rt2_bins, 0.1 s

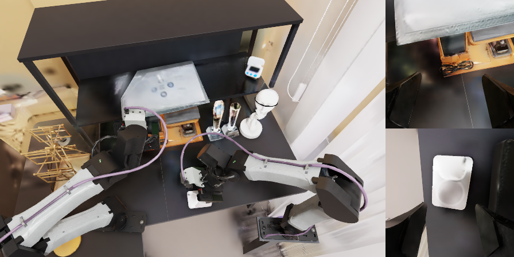R 107 -8 70, -16 52 -84, 97 22 -5, 70. L 256 226 232, 94 6 -35, 4 -100 -5, 87. Camera -163 26 874, 57 3 -82, 4 -100 0

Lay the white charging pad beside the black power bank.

0 133 122 136 131 133 126 76 129 124 120 129 123 130 0
